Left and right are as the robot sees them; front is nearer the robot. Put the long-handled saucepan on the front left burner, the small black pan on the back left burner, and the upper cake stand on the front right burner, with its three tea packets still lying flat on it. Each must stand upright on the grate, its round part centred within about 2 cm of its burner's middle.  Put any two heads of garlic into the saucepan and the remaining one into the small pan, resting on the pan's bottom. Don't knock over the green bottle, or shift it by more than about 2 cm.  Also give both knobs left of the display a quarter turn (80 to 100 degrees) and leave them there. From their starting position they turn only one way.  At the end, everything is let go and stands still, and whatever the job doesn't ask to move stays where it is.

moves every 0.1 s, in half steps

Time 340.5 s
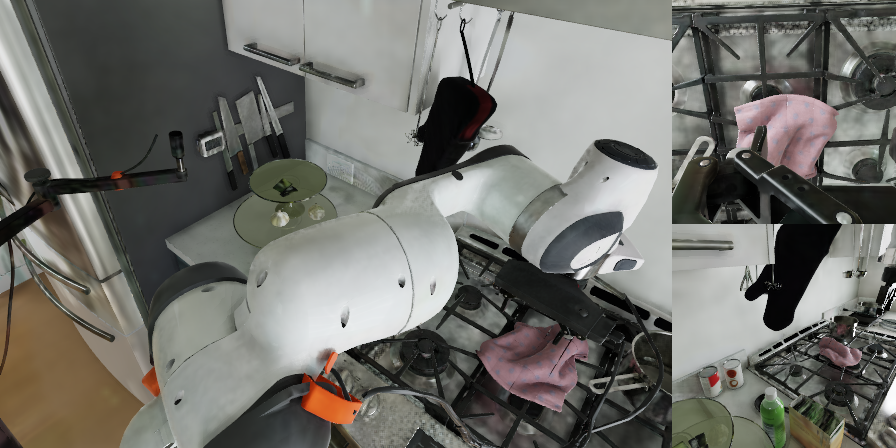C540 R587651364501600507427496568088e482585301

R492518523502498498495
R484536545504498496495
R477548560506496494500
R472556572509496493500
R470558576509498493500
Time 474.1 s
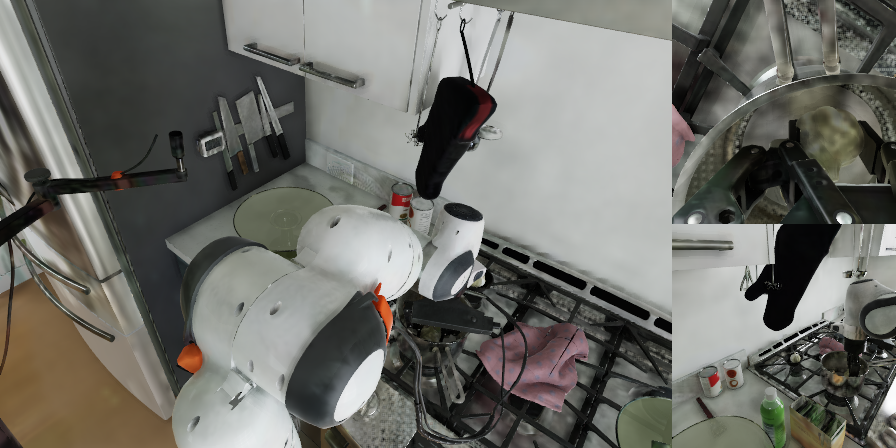C540 R558703395498600497402498519044e491585315

R517508513
R517508513
R517508511
R517504511
R517500511
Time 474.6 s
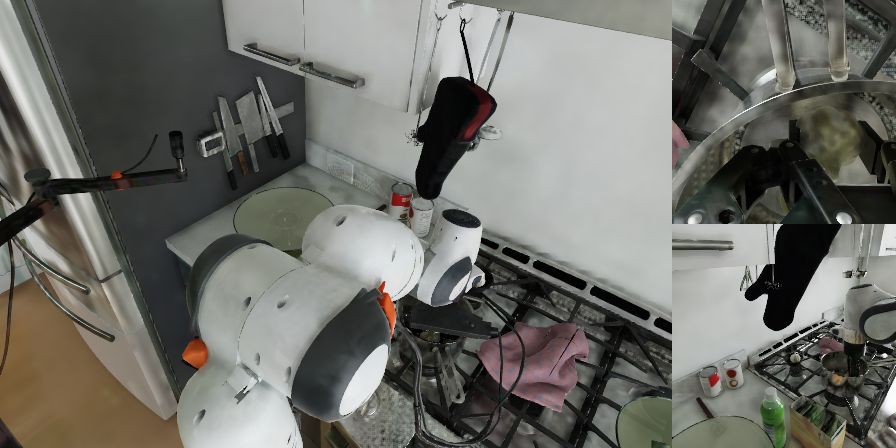C540 R558707395498600497402498519044e492585316

R517494513
R517492513
R515490513
R515490513
R515490511
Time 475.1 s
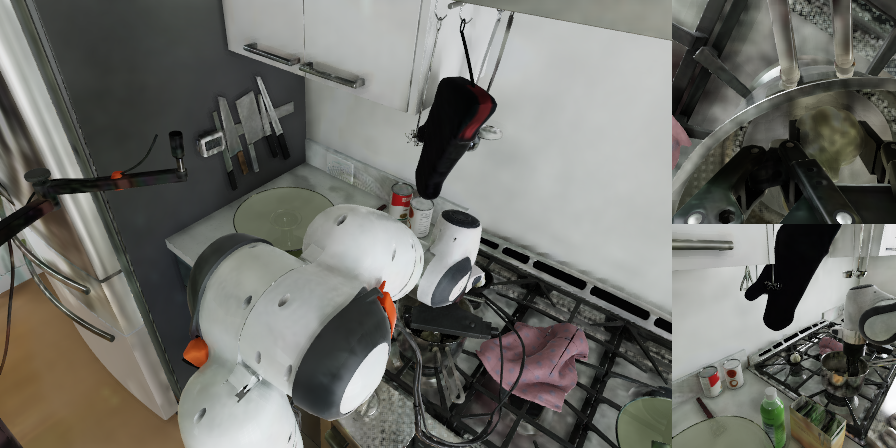C540 R559707396499600497402499519044e492585317

R511490511
R509494509
R506498504
hold
hold
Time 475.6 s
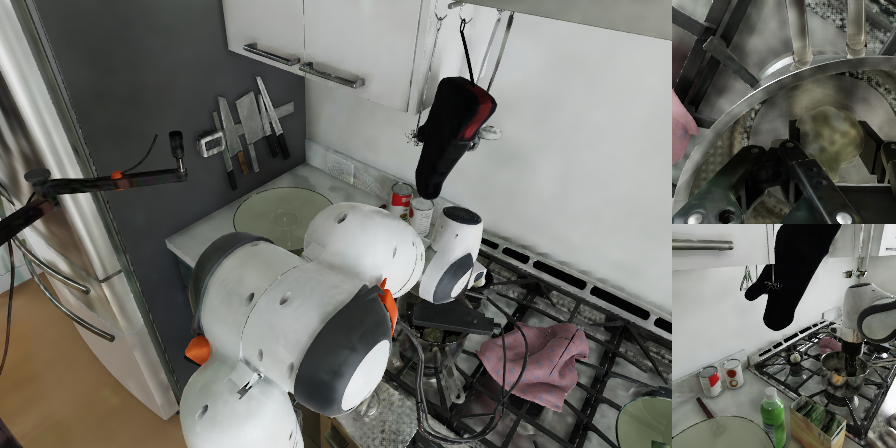C540 R560706397500600498402500518044e492585318

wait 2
R498498498
R498498498
R498498498
R496498498
R496498498
R498498498
hold
R498498500500500502514
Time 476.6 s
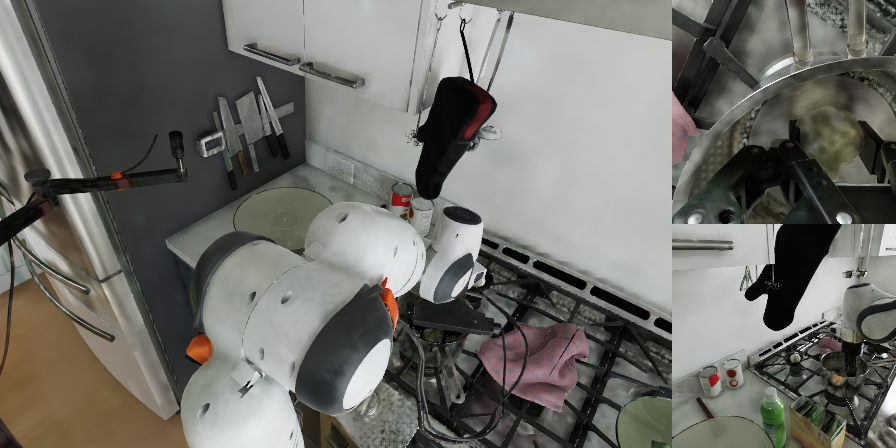C540 R560706397499600497402500518044e492585318

R498498500500500502512
R498498500500500500512
R500500500500500500505
hold
hold
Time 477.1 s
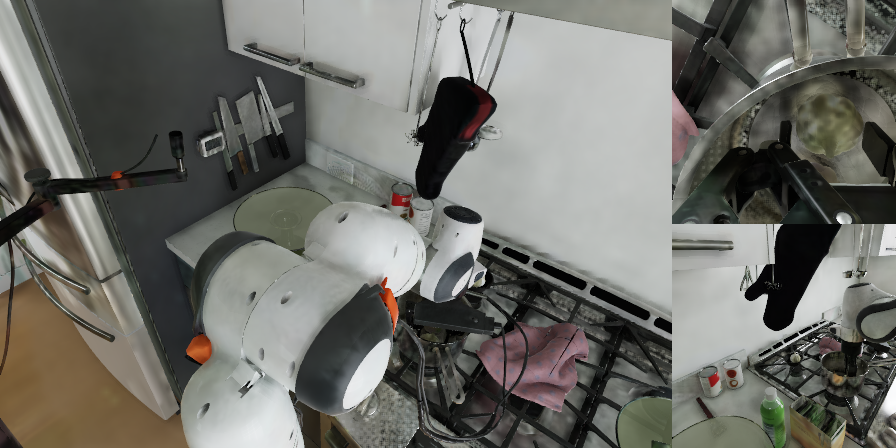C540 R560706397499600497402500518056e492585318

hold
hold
hold
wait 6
R500456500
R500414502
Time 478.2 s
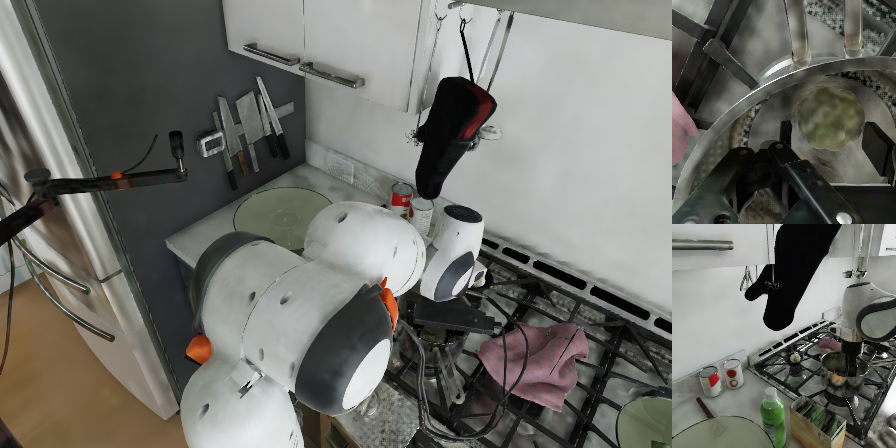C540 R560705397499600496402500518056e491585317

R502372506508500499500
R501350508516500497500
R477354512529500494500
R453366514539500495500
R422402518534500497490
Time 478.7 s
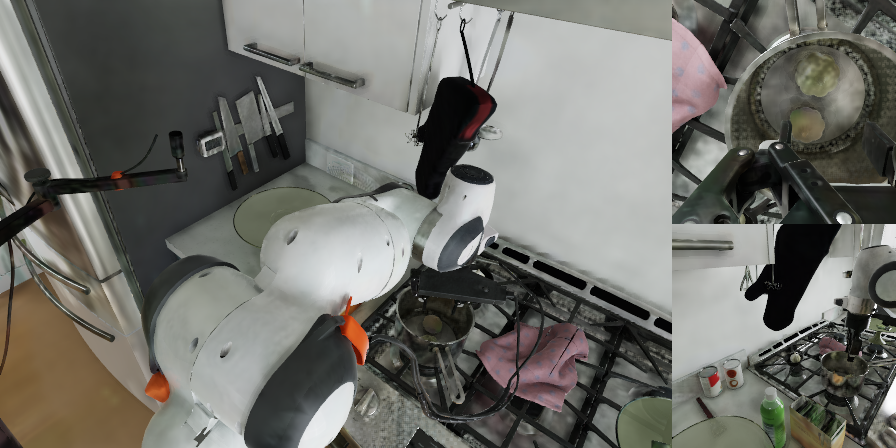C540 R560679399503600508402502518054e483585306

R402436518528500500490
R398464518522500500493
R419484516516502501500
R432492517514504501493
R442492520512504501493
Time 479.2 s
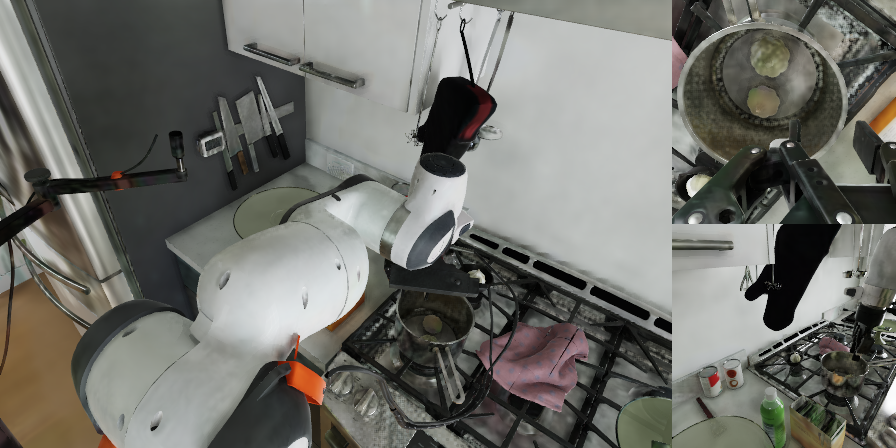C540 R546672401504599516401501516041e474586295

R448492522512504501495
R454492523512506501500
R458494521512506501500
R465494517512506501500
R467496517512506501500
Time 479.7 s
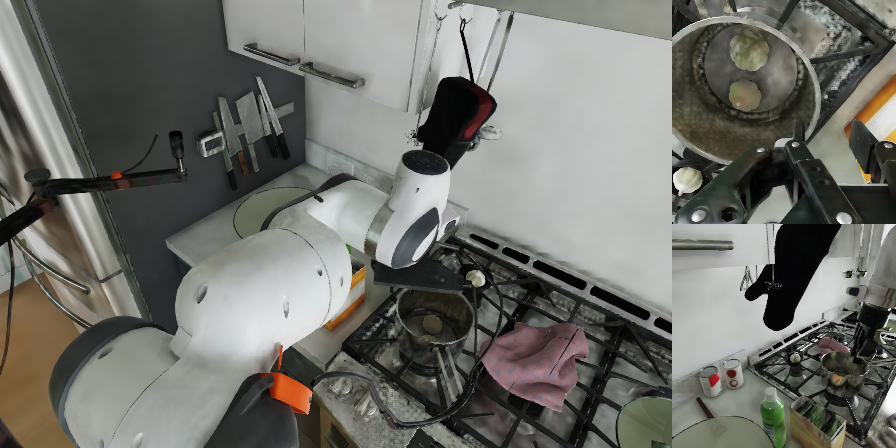C540 R540670402504598519401501516038e471587292

R469496518512506501500
R469496518512506501500
R471496518512506501500
R475498516510504501500
R481498515510504503500
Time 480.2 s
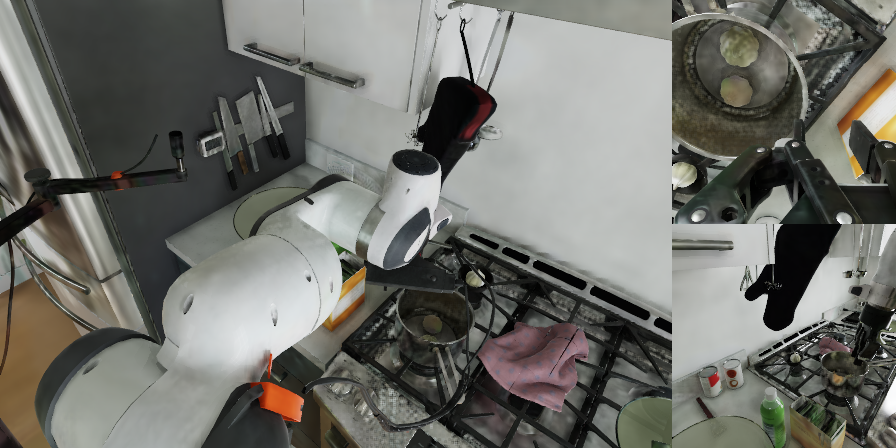C540 R537669403505598520401501516038e470588290

R485500515510506503500
R487502515508506503500
R489502513508506503500
R489502513508504503500
R489502511506504500500
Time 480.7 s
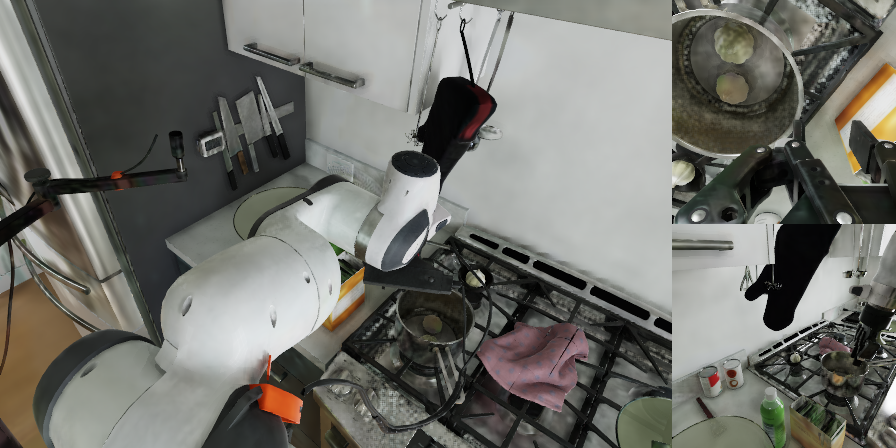C540 R536669404504597523401500517038e470588289

R491500507
R494500504
hold
hold
hold
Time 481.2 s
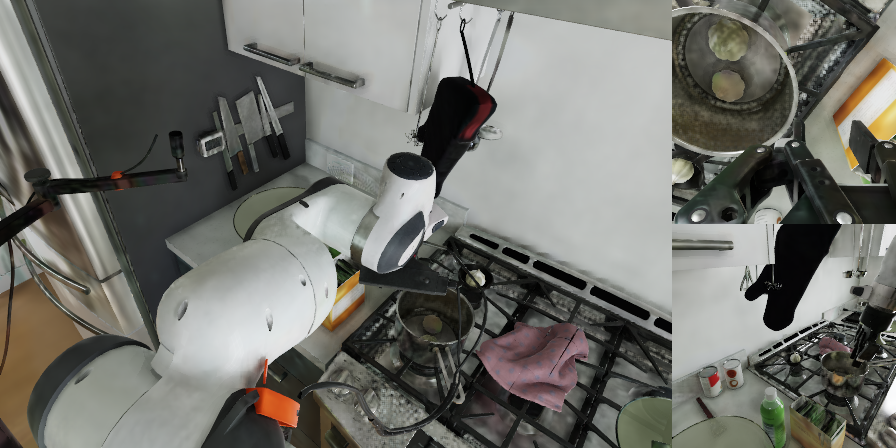C540 R535669405504597524402500518038e469588289

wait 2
R500500502502500502500e502500502
R495498508504502502500e502500502
R489496517508506507500e502500500
R480494529511512509500e502500500
R471492540517518513500e500500500
R464490549521522518500e500500500
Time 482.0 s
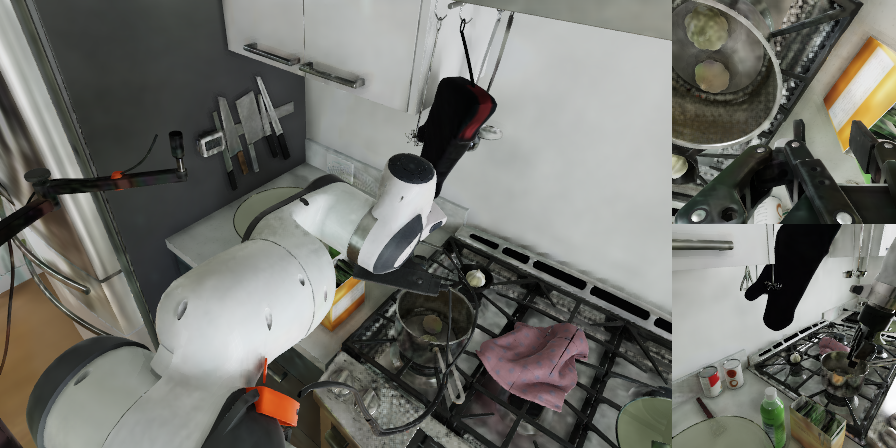C540 R532668410501595531403493525038e469588288

R460488555524526522500e500500498
R455484561526532526500e500500498
R455480563530538530500e500500496
R455476565529542534500e500502496
R457472563531546539500e500502494
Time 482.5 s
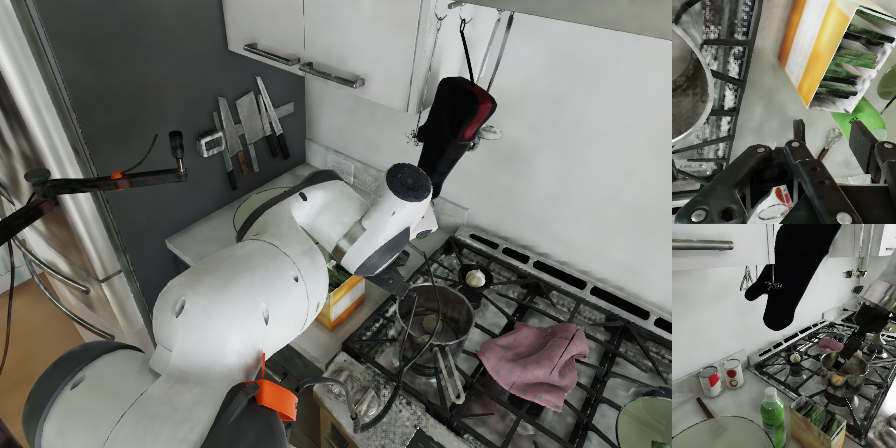C540 R523664422492586550415468542038e469588288

R461470561531552543500e498502494
R468468556531556545500e499502492
R474470550530560548500e499502492
R481472541530564552500e499502490
R488478531528566558500e499504490
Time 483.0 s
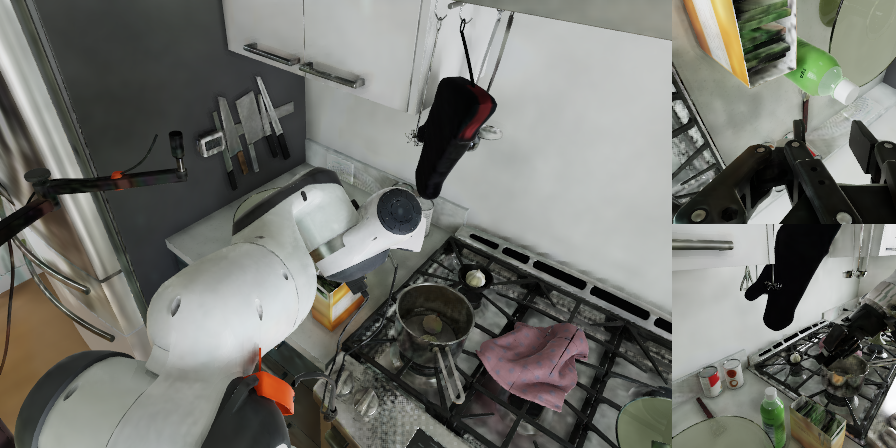C540 R518658433491570571451435558038e469588288

R496484520525570560500e497504490
R503492508523572564500e497504490
R510500499521574566500e499504490
R513510485519574568500e499504490
R516522473517576568500e499504490
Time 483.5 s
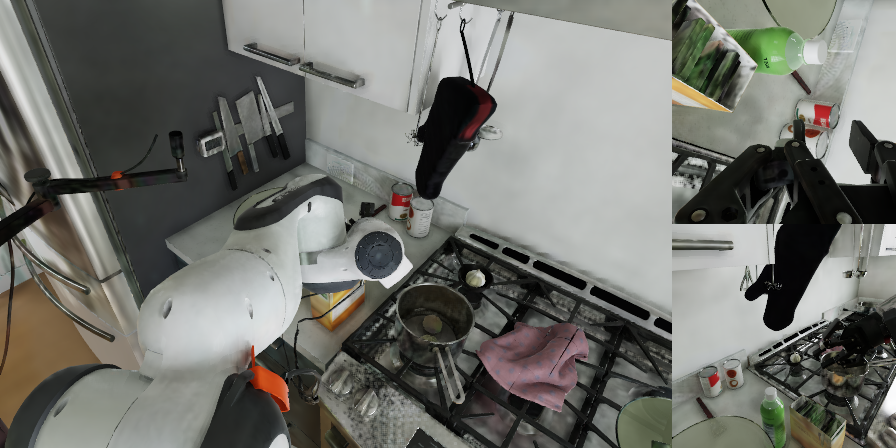C540 R521658434503556583513418556038e469589287

R517534461513576569500e499504488
R514544449511578569500e499504488
R511552439509578569500e499504488
R506560428509576567500e499504488
R500568420507576565500e499504488
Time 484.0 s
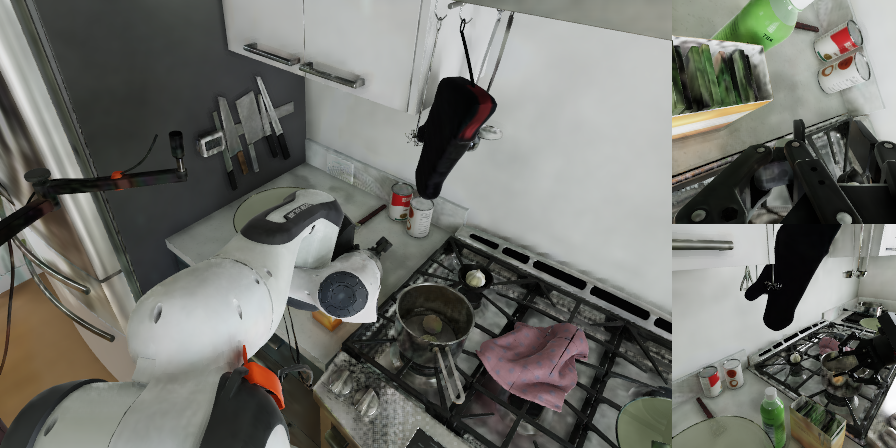C540 R525669423522557579571435527038e469589285

R495572413505574563500e499504488
R487574409501572560500e501504490
R477574406500570556500e501504488
R469572405500568554500e499504490
R463568407498566550500e497504490
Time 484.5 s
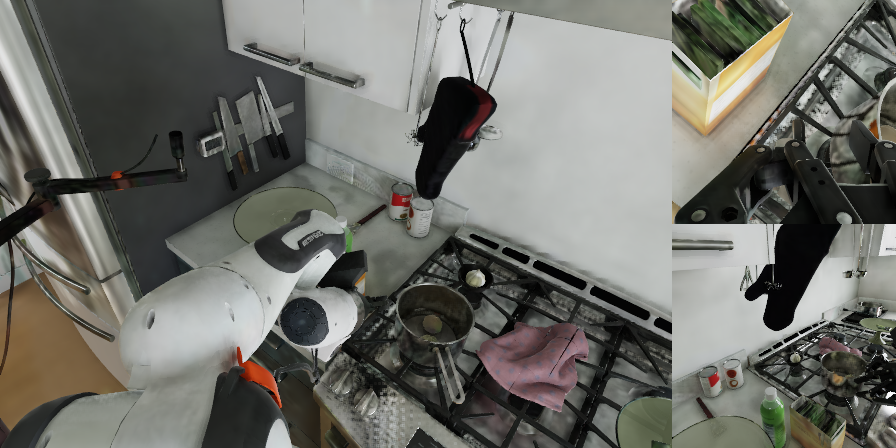C540 R522685403534569564593468486038e469589284

R459562409498562546500e497504490
R457556414497558540500e501504490
R454550420497552536500e501504490
R453544428498546532500e501504490
R455536436498540528500e501504490
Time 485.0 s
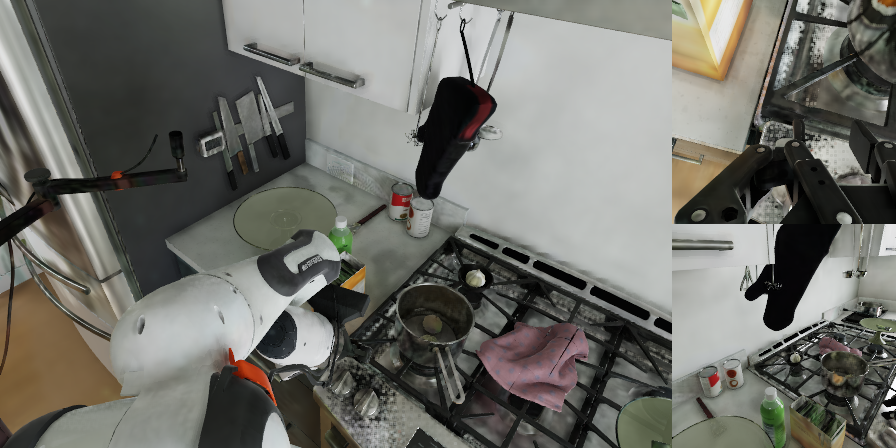C540 R515698385536581547587490452038e469590283

R460528447498536524500e501502490
R465520459499528518500e501502492
R472512472499520514500e500502494
R479504486501514508500e500502494
R486496497502506504500e500502494
